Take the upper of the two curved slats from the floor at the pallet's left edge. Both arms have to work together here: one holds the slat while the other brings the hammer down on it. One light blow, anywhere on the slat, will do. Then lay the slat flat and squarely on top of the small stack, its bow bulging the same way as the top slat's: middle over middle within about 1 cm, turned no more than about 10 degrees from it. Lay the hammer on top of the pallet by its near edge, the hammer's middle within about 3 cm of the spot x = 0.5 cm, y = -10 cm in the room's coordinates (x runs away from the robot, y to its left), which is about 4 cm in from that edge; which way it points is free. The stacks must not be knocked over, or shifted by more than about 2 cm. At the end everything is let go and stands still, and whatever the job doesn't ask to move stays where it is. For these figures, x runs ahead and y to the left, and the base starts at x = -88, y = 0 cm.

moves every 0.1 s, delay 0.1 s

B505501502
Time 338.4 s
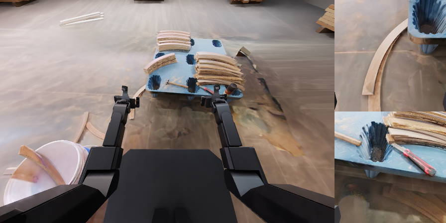C560 R572623352509549587598482500099e578603234 L434627351490553584599514503099e429604233

L501498501 B510501500
L501498501 B515501499
L501498501 B519502499
L501498501 B520502499
B520502499
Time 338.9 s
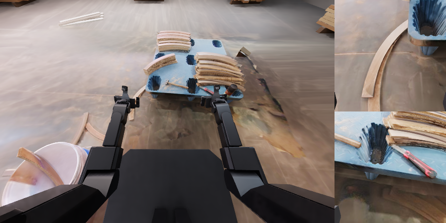C560 R571628358509549587598482500099e578608239 L433632356490553584599514503099e428609239

B520503499
B520503498
B520503498
B520503498
B521503498
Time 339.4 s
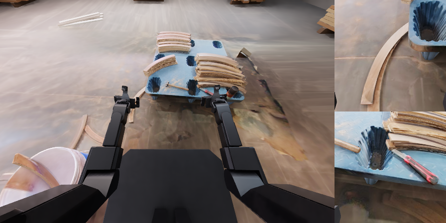C560 R571627355510549586598482499099e577607236 L434631355491553584599514502099e427608237

B521503498
B521503498
B520503498
B520503499
B520503499
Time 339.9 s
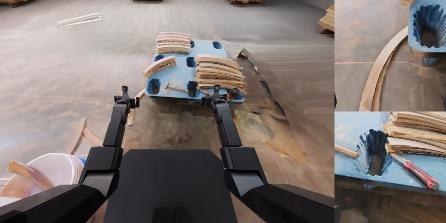C560 R576625352509549587598482500099e582606234 L438630352491553584599514502099e433606234

B520503498
B520502498
B520502498
B520502498
B520503498
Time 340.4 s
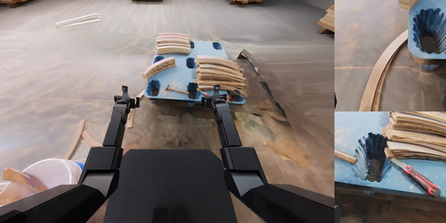C560 R575627353510549586598482499099e580608235 L437632353491553584599514502099e431608235

B521503498
B521503498
B521503498
B521503498
B520503498
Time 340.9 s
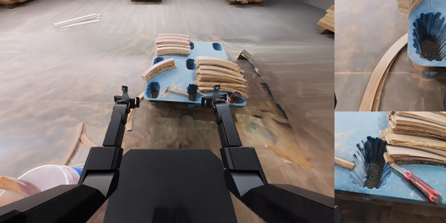C560 R576626353510549587598482500099e582607234 L438631352491553584599514502099e432607234

B520503498
B520503498
B520503499
B520503498
B520503498
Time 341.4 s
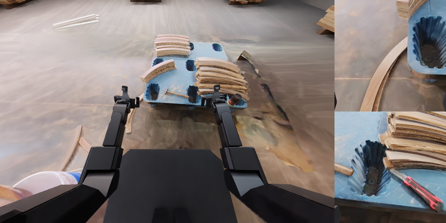C560 R574623354510549587598482500099e580604235 L437628353491553584599514502099e431605236

B520503498
B520503498
B520503498
B520503498
B520503498
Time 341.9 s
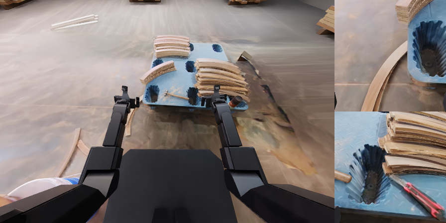C560 R574627353509549587598482500099e581607234 L437631351491553584599514502099e431608234

B521503498
B521502498
B521502499
B520503498
B520503498
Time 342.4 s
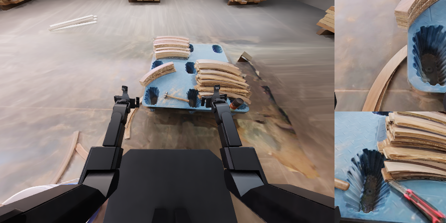C560 R576626352510549587598482500099e582607234 L438631352491553584599514502099e432608234

B520503498
B520503498
B520503498
B520503498
B520503498
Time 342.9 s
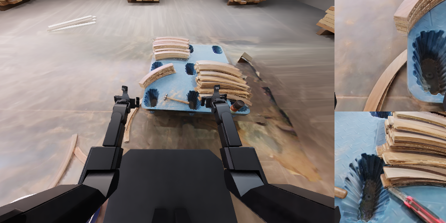C559 R572629357509549587598482500099e579610239 L434633355490553584599514503099e429610237

B520503499
B521503498
B521503498
B521502498
B520502498
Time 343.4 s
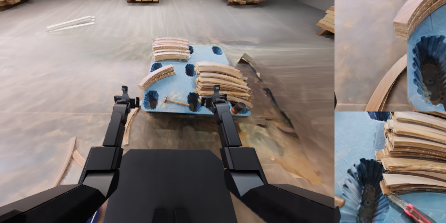C560 R577625354510549586598482499099e582606236 L439629355492553585599514501099e432606237

B520502498
B520503498
B520503498
B520503498
B520503499
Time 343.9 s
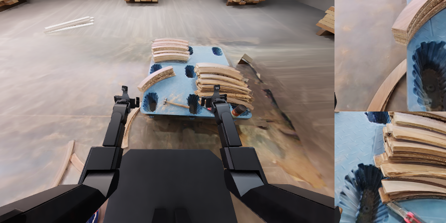C560 R575626356510549586598482499099e581607238 L438631356491553584599514502099e432607238

B520503499
B520503498
B520503498
B521503498
B521503498
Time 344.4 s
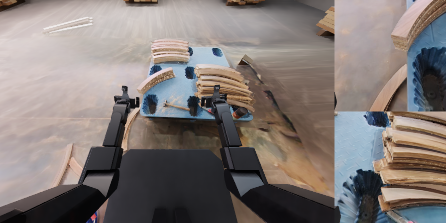C560 R576624353509549587598482500099e583605234 L439629351491553584599514502099e433606234

B521503498
B520503498
B520503498
B520503498
B520503498
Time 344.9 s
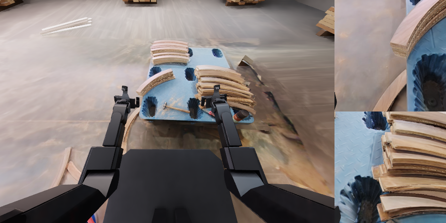C560 R576625352510549586598482499099e582606233 L439630351491553584599514502099e433607234

B520503498
B520502498
B520502498
B520502498
B520503498
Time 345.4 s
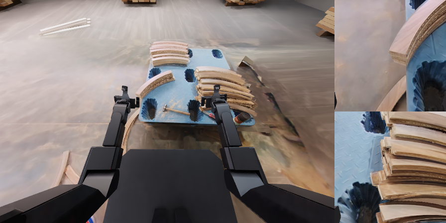C561 R572626351511549586598482497099e576607233 L435631353493553585599514500099e427607236

B520503498
B520503498
B521503499
B521503499
B521503498
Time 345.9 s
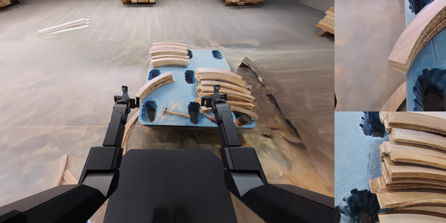C561 R575625351509549587598482500099e582606233 L438630350491553584599514502099e432606233

B520503498
B520503498
B520502498
B520502498
B520503498
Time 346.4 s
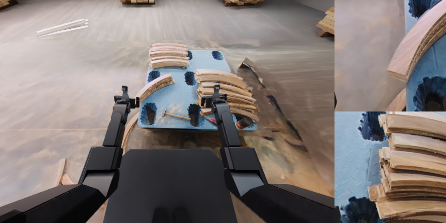C560 R574624354509549587598482500099e581605236 L437629353491553584599514502099e431605235

B520503498
B520503498
B520503498
B520502498
B520502498
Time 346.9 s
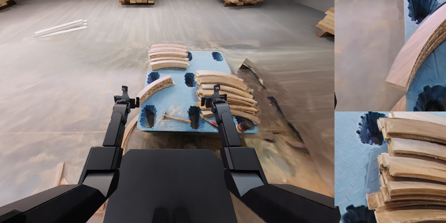C560 R574623354510549586598482499099e580603236 L437627354491553584599514502099e431604236

B520502498
B521502498
B521502498
B521502498
B520502499
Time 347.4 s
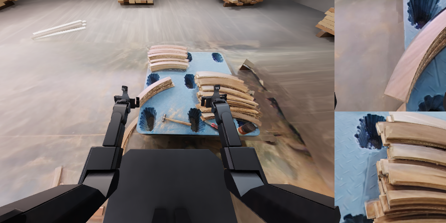C559 R573624354511549586598482498099e578604235 L436628355492553585599514501099e429605237

B520502498
B520502498
B520502498
B520502498
B520502498
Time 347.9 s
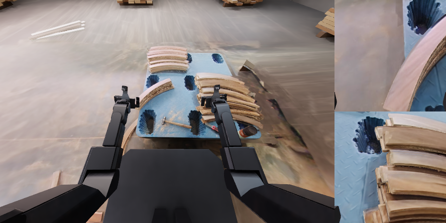C561 R576627351510549586598482499099e581607233 L438631351491553584599514502099e432608234

B520502498
B515502499
B511501499
B506501500
hold
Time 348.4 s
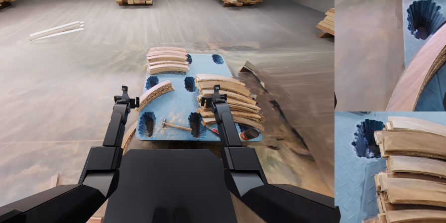C560 R573626348510549586598482499099e578606230 L436630349492553585599514501099e429607231

hold
hold
hold
R494506498498497499465 L496507492498501499479
R488510495497493499465 L493512483496501499479
R482514493496490498479 L487520473494501499489
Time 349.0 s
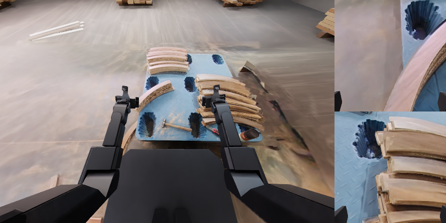C560 R572626348508550586598482501076e579606230 L437631348493554584599513500083e428607230

R482517490495489498500 L481525468493501500500
R482520488493489498500 L480524469493501500500
R482522487493489497500 L482522471494501500500
R482522488493489497500 L482523472493500500500
R483523487493489497500 L483524472493500500500
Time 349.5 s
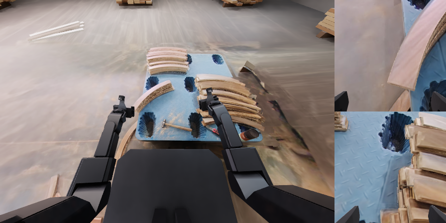C560 R562631345494555583596479521064e582605229 L430641335496562578599511496077e423606220

R483523486493489498500 L482526473493500500500
R483523486493489498500 L481530472492500500500
R484523486493489497500 L480531472491500501500
R483522486493489497500 L480534471490500500500
R483521486493489497500 L480534471490500500500
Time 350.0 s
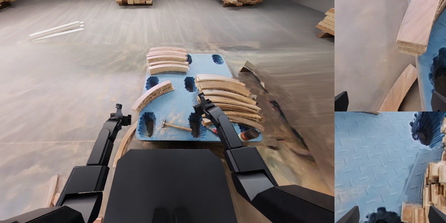C560 R552639340480563575589479541064e585604230 L425651324498570571599510493077e419604213

R484519488493489498500 L480534472490500501500
R484518489494489498500 L480534472490499501500
R486517491495489497500 L480534472490499500500
R485516491495489497500 L481533472490499500500
R486516489494489497500 L479534470490499500500
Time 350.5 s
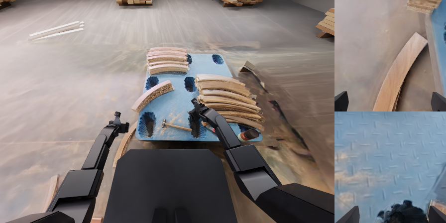C560 R543647333469571563578481560064e587603232 L418664313499579561599509490077e415602210

R485516489494488497500 L480534469490499500500
R487515490494489498500 L480533469490499501500
R487515490494489498500 L481532468490500500500
R487515489494489497500 L482532467489500499500
R488515489495490497500 L482531467489499500500
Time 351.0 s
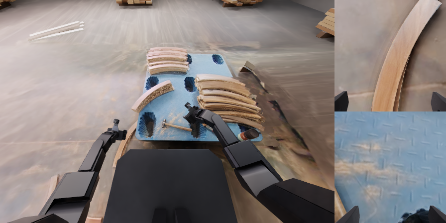C560 R534653328459577549564485576064e588601237 L412677302500586550599507488077e412600209

R487515488494489497500 L483530465490499500500
R487515487494488497500 L486530463490500499500
R487513490495490498500 L485530463489500500500
R487513489494490498500 L486529462489500500500
R486514487494489497500 L488528463490500499500
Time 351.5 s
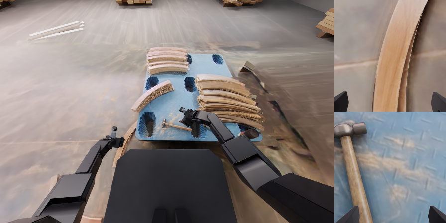C560 R527658321454582534547490588064e588600242 L406689290501592538599505487077e409598208

R486513489495490498500 L489526463491500499500
R490509493497494499500 L490519472493499500500
R491508494497495499500 L492515475493499500500
R491507493497494499500 L494514478494500499500
R490506495497494499500 L494514477494500499500
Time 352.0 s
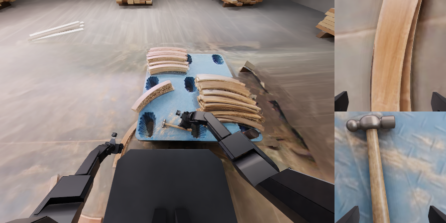C560 R522663317452585522535496593064e587599247 L404696279502596529599502487077e408598208

R491505496498495499500 L492512479495500500500
R492505497498496499500 L494510484496500500500
R494505496498497499500 L494509485496500500500
R494504497498497499500 L495508486496500500500
R494503498499497500500 L494507488497500500500
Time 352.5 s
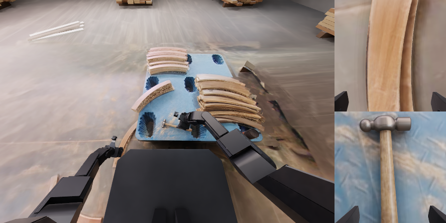C560 R520664314452586516529499596064e586599249 L403700273503597524599500486077e407597209

R494503499499497500500 L494507488
R494504497499497499500 L494507488497500501500
R495503498 L495505490497500501500
R496502499 L496503494
R497502500 L496502495
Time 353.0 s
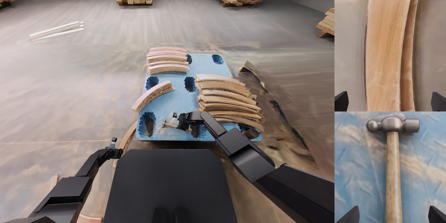C560 R518665313452586514526499597064e585599250 L403702271504597523599499487077e407597209

R498502500 L496503495
R498502500 L496503495
R498502500 L496503494
R498502500 L496502494
R498501500 L496502495
R498501500 L496502496
R498501501 L496502496
R498501500 L496502496
R498501500 L496502496
R498500500 L496502496
R498500500 L497501497
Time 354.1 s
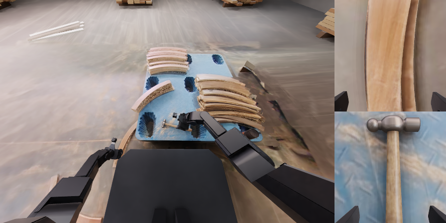C560 R518665313452587513526500597064e585599251 L402702270504598521599499487077e407597209

R497500500 L499501498
R497500500
R497500501
R497500500
R498500500
R498500500
R498500500
R497500501
R498500500
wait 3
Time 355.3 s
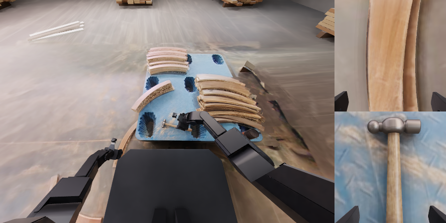C560 R518665313452587513526500597064e585599251 L402703270503598521599500487077e406597209

R500506501 L497504500500500500490
R500512501 L494508500500499500490
R500520501 L494514498499499500493
R500523500 L497514504
R501516499 L499509504
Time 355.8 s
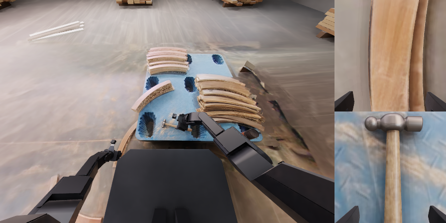C560 R517670314451586514525499597064e584598253 L400706268503598521599500487066e406597211

R502514499 L501509501
R501513501 L503510501
R501514500 L504509503
R500512499 L505507505
R501510500 L506507503
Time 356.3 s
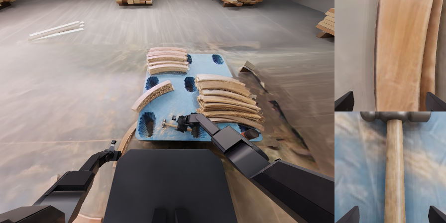C560 R517676314451586513525499597064e582598255 L398710268502598520599500488066e406598217

R501509500 L507507503
R501509501 L508507503
R500508500 L509505505
R500506500 L510505505
R500505500 L510506504
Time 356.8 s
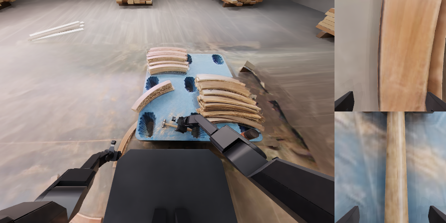C560 R518679313452587513525500597064e580598256 L397712267502598520599500488066e406598220

R501504501 L511505504
R500503501 L511505504
L511505504
L511505504
L511505504
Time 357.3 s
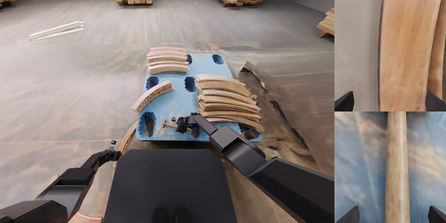C560 R518680313452587513525500597064e580598257 L397712268503598520599500487066e406598220

L511505503
L511505503
L511505503
L511506503
L511508503
R500500500500500500460 L511508503500499500460
L500500500500500500500 B500500500
R500500500500500500514 L500500500500500500513
R500500500500500500534 L503500499499501499533
R500500500500500500528 L502500501500500499528
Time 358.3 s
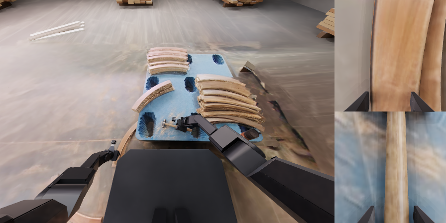C560 R518681313452587513525500597046e580598257 L397712268504598520599498486048e406598221

R500500500500500500508 L501500501501500500508
hold
hold
L502502501
L502504503
L503505505
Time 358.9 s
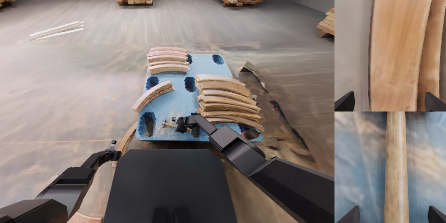C560 R518681313452587513525500597063e580598257 L398712268505598520599498486065e406598221

L504506504
L505504509
L506504508
L507503505
L507503504
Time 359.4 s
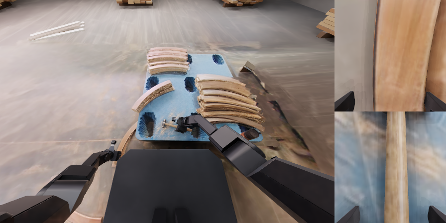C560 R518681313452587513525500597063e580598257 L396713268504598519599499486065e406598224

L508503505
L507503504
L508502506
L508502506
L508501507
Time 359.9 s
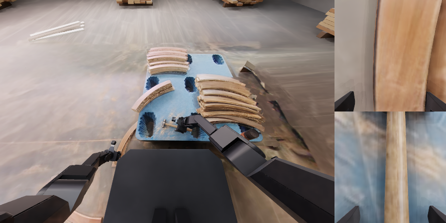C560 R518681313452587513525500597063e580598257 L396713267504598519599499486065e406598224

L508502507
L508501507
L508502506
L508502507
L508502507
L508502506
L508502506
L508502506
L508502506
L508502506
L508502506
L508502505
L506502503
L502501501
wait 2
